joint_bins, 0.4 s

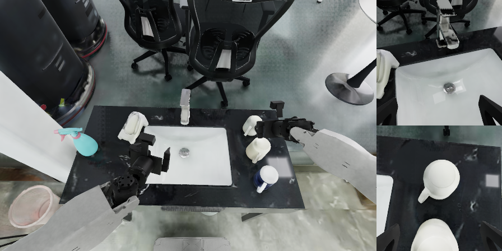R joints -20 -58 45 106 -87 -36 -40, 568 -286 159, 56 6 -82, 10 -100 0, 89. L joints -10 52 -33 -129 51 20 -36, 441 158 219, 84 -24 -49, -27 -96 1, 88. Torso joints -97. Base. Head 0 58. Camera 158 59 819, 53 -2 -85, 0 -100 2

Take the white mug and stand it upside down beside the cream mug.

128 128 128 128 128 128 127 255 128 128 128 128 128 128 128 255 128 128 128 128 128 128
